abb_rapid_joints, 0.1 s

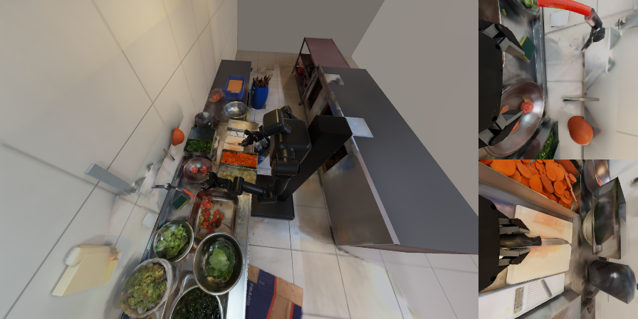R joints 48 -18 -8 -139 -26 43 -11, 281 -278 27, 72 2 -69, 3 -100 0, 36. L joints 1 8 1 -117 7 41 -6, 560 232 171, 95 -15 -28, -15 -99 1, 107. Camera 239 648 1185, 4 -53 -85, -99 -10 1
T_ROB_R: MoveAbsJ [47.8,-18.4,-7.6,-139.4,-25.8,43.3,-10.6], vmax, fine, tool0;
T_ROB_R: g_MoveTo 36.4;
T_ROB_L: MoveAbsJ [0.7,8.2,0.6,-117.1,7.4,40.6,-6.0], vmax, fine, tool0;
T_ROB_L: g_MoveTo 106.6;

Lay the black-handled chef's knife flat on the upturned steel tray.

T_ROB_R: MoveAbsJ [48.2,-18.2,-9.1,-142.5,-27.2,46.1,-11.1], vmax, fine, tool0;
T_ROB_R: g_MoveTo 0.0;
